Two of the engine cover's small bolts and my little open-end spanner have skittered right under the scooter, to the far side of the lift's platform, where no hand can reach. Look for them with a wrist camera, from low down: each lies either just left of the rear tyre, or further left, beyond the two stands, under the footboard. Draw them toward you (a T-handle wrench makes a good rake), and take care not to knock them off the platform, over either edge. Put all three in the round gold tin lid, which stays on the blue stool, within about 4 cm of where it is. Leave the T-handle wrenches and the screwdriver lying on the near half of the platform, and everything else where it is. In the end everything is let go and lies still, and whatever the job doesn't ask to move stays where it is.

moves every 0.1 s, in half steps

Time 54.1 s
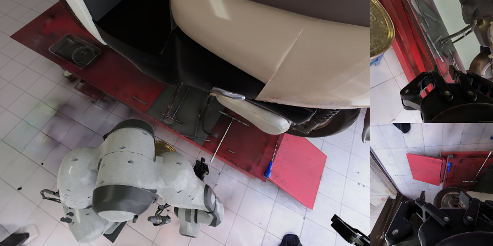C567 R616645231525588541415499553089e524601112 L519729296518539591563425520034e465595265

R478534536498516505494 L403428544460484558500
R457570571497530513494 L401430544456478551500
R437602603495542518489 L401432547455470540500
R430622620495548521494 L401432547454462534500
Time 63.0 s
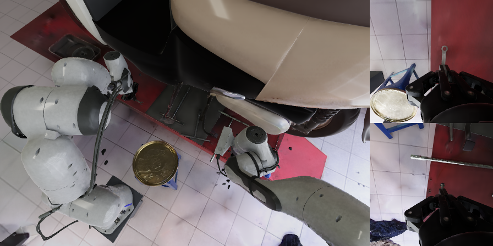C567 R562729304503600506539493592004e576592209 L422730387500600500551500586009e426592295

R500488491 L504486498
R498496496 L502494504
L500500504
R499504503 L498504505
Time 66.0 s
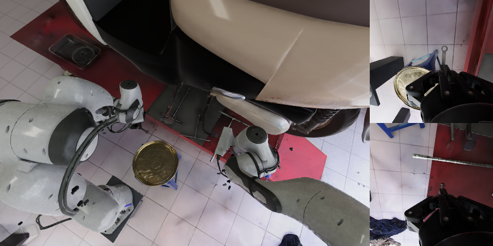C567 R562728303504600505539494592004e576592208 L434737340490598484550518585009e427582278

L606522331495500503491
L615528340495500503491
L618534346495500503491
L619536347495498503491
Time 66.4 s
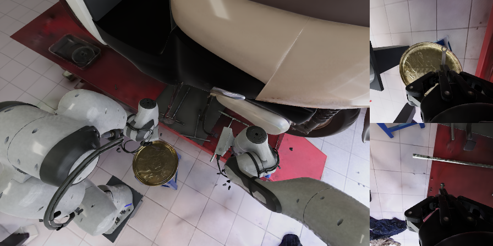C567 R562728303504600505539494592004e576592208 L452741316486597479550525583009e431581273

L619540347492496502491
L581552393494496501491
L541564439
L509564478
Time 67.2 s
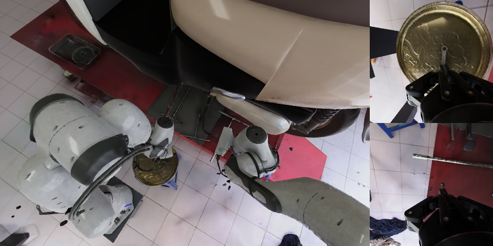C567 R562728303504600505539494592004e576592208 L463754300483596476549529582009e444587278

L504514500
L504508500
L503504501
L503504501502500495491
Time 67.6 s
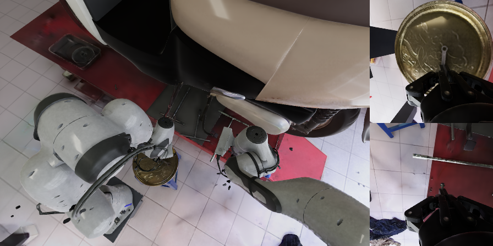C567 R562728303504600505539494592004e576592208 L464755300484596476549529582009e445587279

L502504499
L501504497
L498502496
L496500496
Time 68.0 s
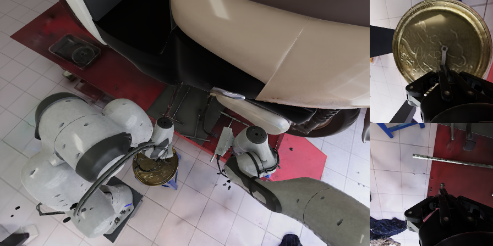C567 R562728303504600506539493592004e576592208 L464755300485596476549528583009e445588279

L496500497
L496498497
hold
hold
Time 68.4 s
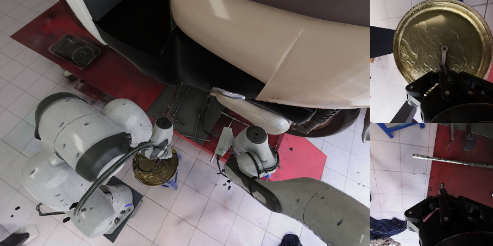C567 R562728303504600506539493592004e576592208 L464755300486596476549528582009e445588279

hold
hold
L500496500500500500521
L500496500500500500521
R444502481500490500496 L500494500500500500521
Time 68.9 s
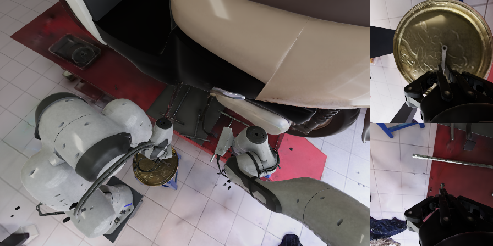C567 R562728303504600506539493592004e575592208 L464755300486596476549528582021e444587279

R387506460498480501496 L500490500500500500513
R337510442496472500496 L481446525504500498506
R316510431496470500496 L461400546506502495500
R313514434497470499496 L422392586508504494500
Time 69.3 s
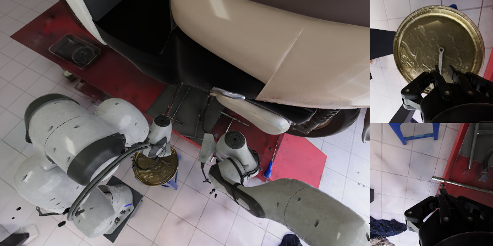C567 R539730297502600504524496597004e569591209 L462750305487597479550525583031e440585276

R320520440497472499496 L391398612510506493500
R324532451497472499496 L369418628511506495500
R324542460496472502496 L362436631509506496500
R319552467495474503496 L366450631507508496500
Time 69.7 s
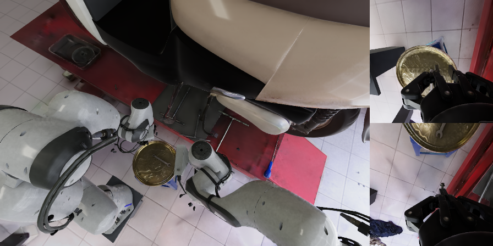C567 R511733288502600504506496600004e559592212 L445738325493599486552515584031e427579271

R316560475495474503496 L374456638505508497500
R314566481495474503496 L382464648506508499500
R315570482494474501496 L384468658504508500500
R316572484491474500496 L387478663504508500500
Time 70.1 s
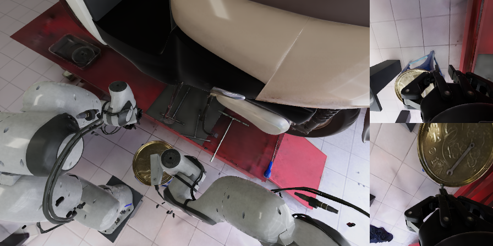C567 R482739282500600503489497599004e549599219 L427731346497600494555507583031e421580274

R317572486491474500496 L391486668503508501500
R373576496493484499496 L393494671502508499500
R429582506494494496496 L396498672502508499500
R480578514496502496496 L395500675501508497500
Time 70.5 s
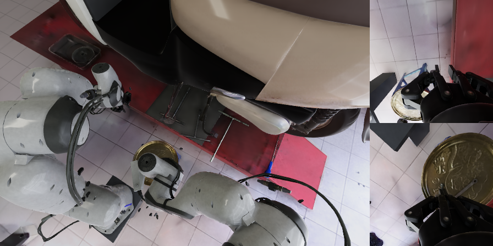C567 R463746279498600501477498597004e539608225 L413727368499600500557501582031e420583282

R502568517496504496496 L396502677501508497500
R503552514496506497496 L399502679501508497500
R498540510499506498496 L400502681503506496500
R495528507 L403502682502506495500
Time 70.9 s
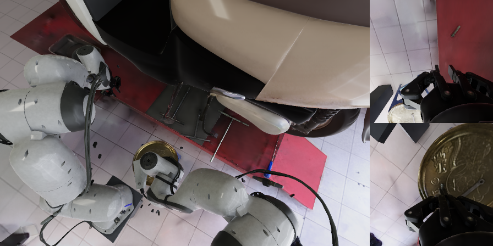C567 R464754280500600500477500597004e538613229 L395722395501600506559495580031e416591296

R491520504 L402504685502508495500
R491516504 L433512636500506496500
R491514504 L463520588496504497500
R493514504498506501496 L491524545495504498500
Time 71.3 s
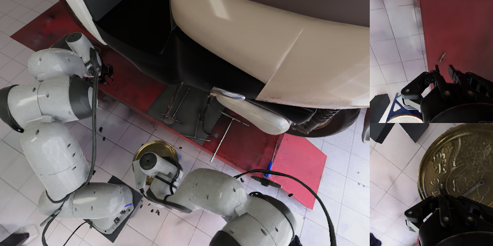C567 R464755281500600500477500597004e537614229 L384721413503600509561491579031e411600306

R495514503498506501496 L505520524493502499500
R494514501 L507514514493502499500
R496510500 L504510509493502499500
R497506499 L502508508
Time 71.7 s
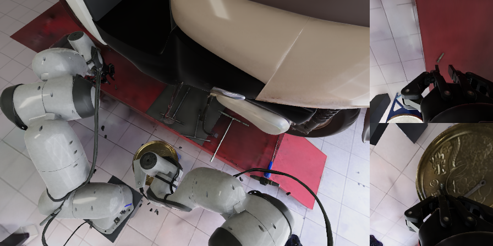C567 R463757281500600500479500598004e537616230 L385723414504600507562492578031e411603308

L498506505
L497504504
R499494498 L496502500
R501496497 L496500497
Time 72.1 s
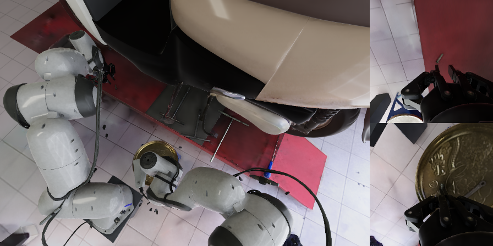C567 R463757281500600500480500598004e537616230 L385724415504600506562493578031e411604309

R501496497 L496498497
R504498498 L496498497
R504498498 L498498496
R505498497 L498498496
R505498497 L498498496
R505498497 L500498496
R505498497 L500498496
R504498498 L501498497
R504498498 L501498497
R504498498 L501498497
R504498498 L501498497
L501498497
L501498497
L501498497
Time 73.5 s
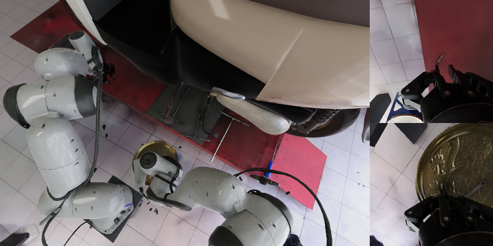C567 R463757281500600500480500598004e537616230 L385724415504600506562493578031e411604310

R501498497500500500526 L498520501504510500494
R501496497500500500526 L496544506510522497494
R500494500500500500524 L495566512513528498495
R500492500500500500515 L495582521516528496500
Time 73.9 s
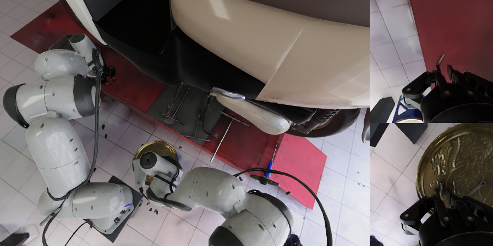C567 R463756281500600500480500598028e538615230 L384728415504600507569492572025e409605310

R523452502500500500506 L496584524513520496500e450540525
R544416503 L499578525511514495500e447542524
R584406498 L498562523510510497500
R617410493 L495546525510506497500
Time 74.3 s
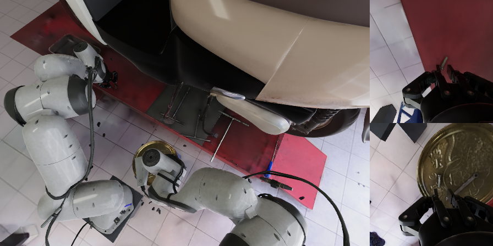C567 R469747282499600500480500598031e542609227 L385738415507599509573489568025e404609312

R643430483 L497532526509504500500
R652446474 L500524527509504500500e466522508
R650454470 L499518525507504501500e462520505
R645456473 L496516524506500499500
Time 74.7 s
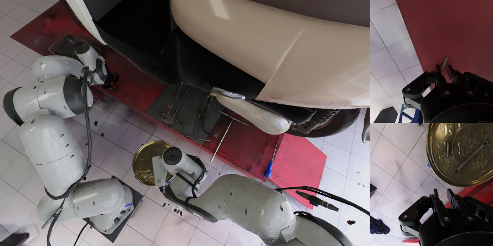C567 R492740280502600498481503598031e553598218 L385740415507599509575489566025e402611313

R640456477504498504500 L492514524506498499500
R640454480504498504500 L495514525506498499500
R636452482505498506500 L499514525506498499500
R635450484507496505500 L501514524506498499500e470520506
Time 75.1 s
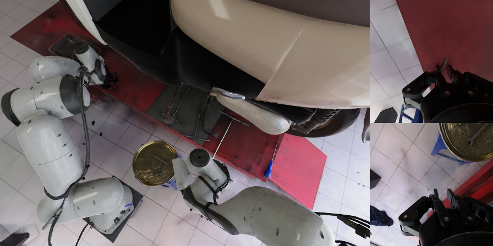C567 R515735276502600496481504598031e560589208 L385741416507599510575489566025e399611313

R637448488507496505500 L499514521506498499500e468518503
R638448490509496504500 L496510515
R637448492509498504500 L493506508504498498496
R637448497510498502500
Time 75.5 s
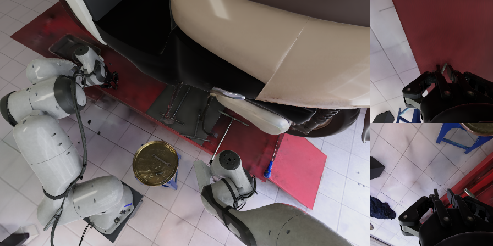C567 R538730273501600496481504598031e563583196 L384742418507599512574486566023e396613313

R638448499510496502500 L504500500500502500488
R636450499510496502500 L506500499498502501491
R637450501510496502500 L505500497498500501484e484500495
R640450500509496500500 L503500496498500501490e481500494
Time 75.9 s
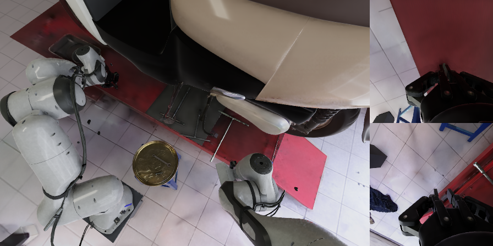C567 R560724270500600497481503598031e562579187 L385742419507599512574487566007e395613313

R598460505506496499500 L498498496499500498489
R554470509506496499500 L494496496
R513478513504496500500 L496488496
R495484516 L500478496
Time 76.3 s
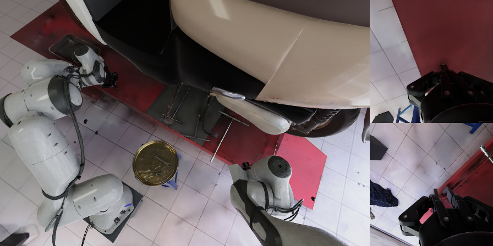C567 R570722269501600498481502598031e561578184 L384742419508599513573486566004e393613312

R494486519 L501458488
R494486519 L497438481
R494486519 L488416463
R495488516 L481404444
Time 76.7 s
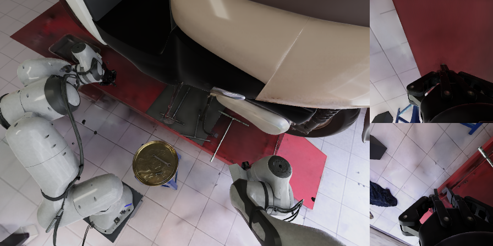C567 R570720270501600499480501598031e560578183 L382736420508599514573485567004e392611311

R497494513 L487422442494502501496e494432443
R499498507 L496446446494504501496e495448453
L505472455494504501496
L508488462494504501496
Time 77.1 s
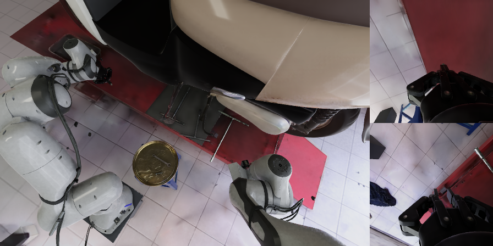C567 R569719271501600500479500598031e560578183 L380729416508599514573485566004e391606306

L511492468
L509490473
L506488477
L501488484
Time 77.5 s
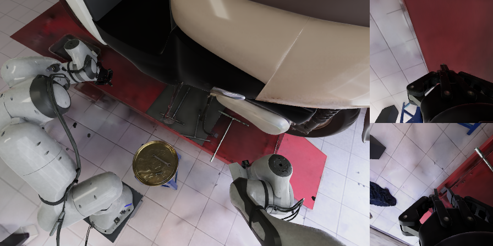C567 R570719271501600500479500598031e560578183 L381729414508599512574486566004e391605305

L499490489
L497496495
hold
L499504503
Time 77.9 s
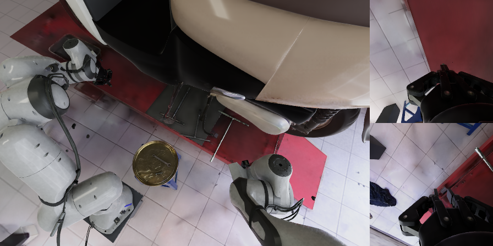C567 R569720271500600500479500598031e560578183 L381727412507599511574487566004e392603304

L500504504
L501504506
L501504506
L501504506
L501504506
L501504506
L501504506
L501504506
L501504506
L500504504
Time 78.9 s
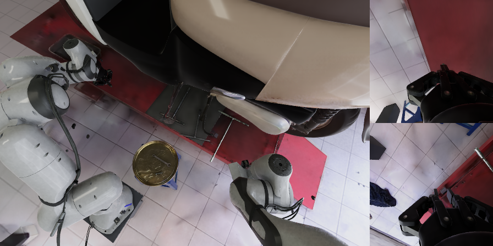C567 R569720271500600500479500598031e560578184 L381728412507599511574487566004e392603304

L498502505
L499500507
L498500505
L500500504
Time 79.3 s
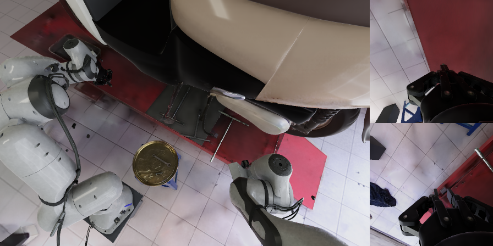C567 R569720271500600500479500598031e560578184 L381728412507599511574487566004e392603304

hold
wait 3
L531504454497492504496
L564508408492484506496
L591510363488476508496
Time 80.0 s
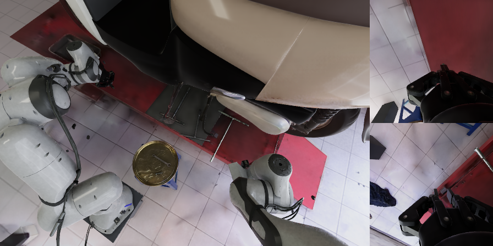C567 R569720271500600500479500598031e560578184 L386730408507599509572489569004e393602303

L603502335487474511496
L602492318487472513496
L594486312487470515496
L591486310488470517496
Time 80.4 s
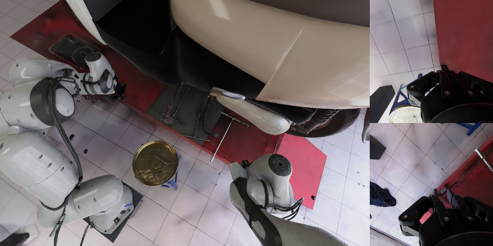C567 R569720271500600500479500598031e560578184 L404733387502600500563498578004e403593297

L589488311490470516496
L587490312489470514496
L586492314491470513496
L584494318491470513496
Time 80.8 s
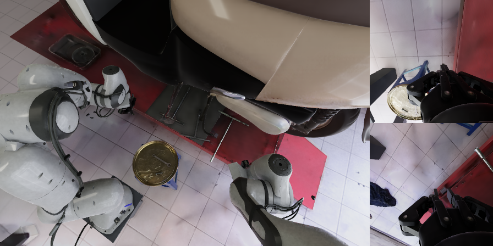C567 R569720271500600500479500598031e560578184 L420735363496600492552509585004e412586287

L585496320491470513496
L577504319491470513496
L569512316491470513496
L555524314492470515496
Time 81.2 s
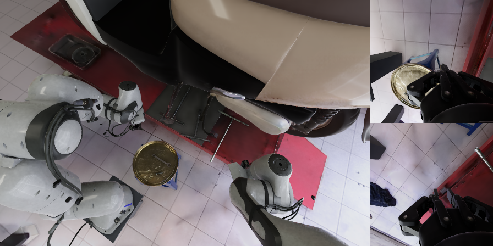C567 R569720271500600500479500598031e560578184 L434738338491598484539518590004e418582280

L546536314494470514496
L539542313494470514496
L537548314494470514496
L519550368496478511496
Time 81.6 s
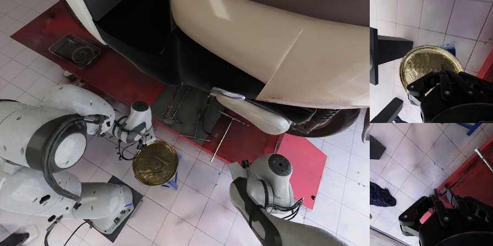C567 R569720271500600500479500598031e560578184 L442745313487596477526526593004e422581278

L506556421501486506496
L496554464501492502496
L493552481500492500496
L493544486497494499496
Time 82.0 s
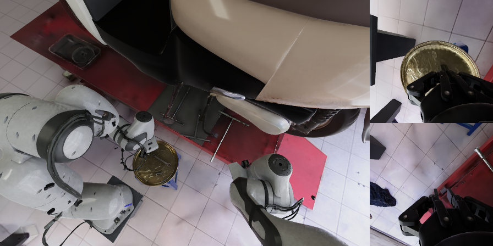C567 R569720271500600500479500598031e560578184 L442751306485596477523526594004e424584283

L496534488
L498522492
L499514494
L499508494
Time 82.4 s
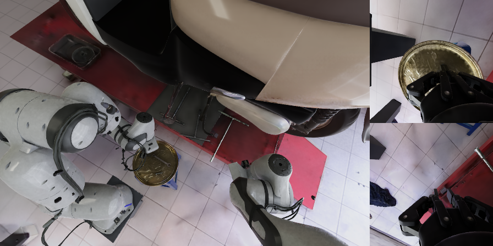C567 R569720271500600500479500598031e560578184 L442754306485596476523527594004e424586287

L498504492
L496504491
L496502491
L496502491
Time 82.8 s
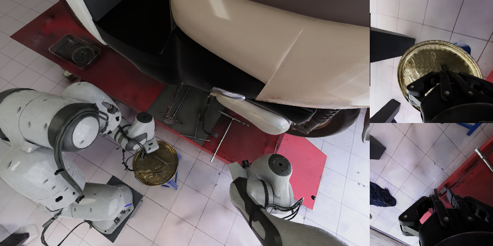C567 R569720271500600500479500598031e560578184 L442755306485596476522527594004e424587288

L497502490
L498500492
L499500494
hold
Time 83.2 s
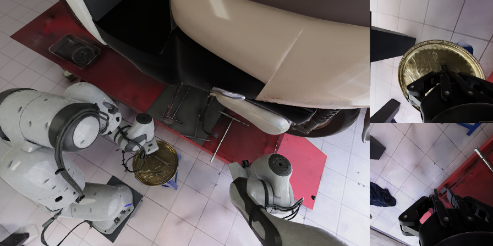C567 R569720271500600500479500598031e560578184 L442755305486596476521527594004e425587288

hold
hold
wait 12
L499498503500500500526
L499496503500500500526
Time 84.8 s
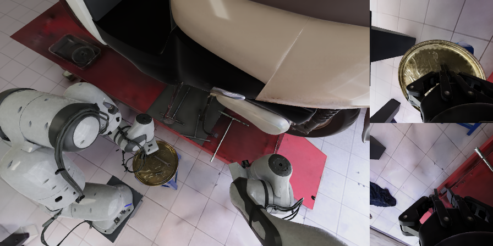C567 R569720271500600500479500598031e560578184 L442755305486596476521527594010e425587288

L499494503500500500525
L498492501500500500516
L493452517505500497507
L488414530511500495500
